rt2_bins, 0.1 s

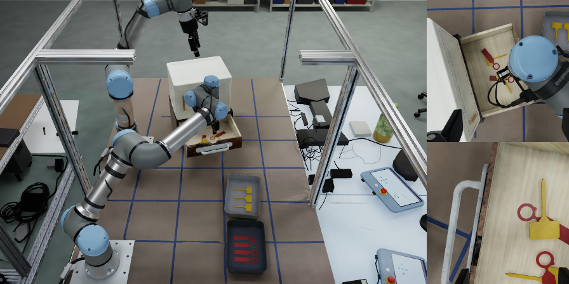R 486 290 252, 0 1 -100, -43 90 1, 77. L 426 336 692, 26 0 -97, -1 -100 0, 87. Camera 496 -1158 1490, 0 74 -68, 100 0 0

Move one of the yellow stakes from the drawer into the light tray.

0 126 129 128 127 128 128 30 128 128 128 128 128 128 0
